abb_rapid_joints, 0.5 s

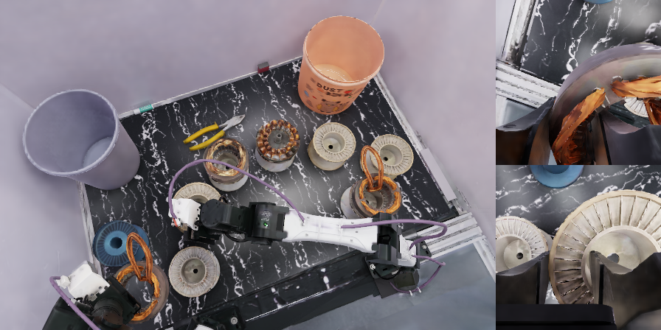R joints 63 125 119 -28 -5 -1, 268 242 203, 31 77 -56, 92 -38 -1, 38. L joints 47 65 76 -78 10 22, 147 444 225, 39 17 -90, 40 -92 0, 35. Camera 122 145 1045, 29 -11 -95, -33 -94 0
T_ROB_R: MoveAbsJ [62.8,125.2,119.0,-27.8,-4.6,-1.2], vmax, fine, tool0;
T_ROB_R: g_MoveTo 37.6;
T_ROB_L: MoveAbsJ [47.4,65.0,75.7,-78.1,10.1,21.8], vmax, fine, tool0;
T_ROB_L: g_MoveTo 35.5;

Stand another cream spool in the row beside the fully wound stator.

T_ROB_R: MoveAbsJ [60.1,139.5,130.3,-27.6,-8.2,-4.4], vmax, fine, tool0;
T_ROB_R: g_MoveTo 0.0;
T_ROB_L: g_MoveTo 0.0;
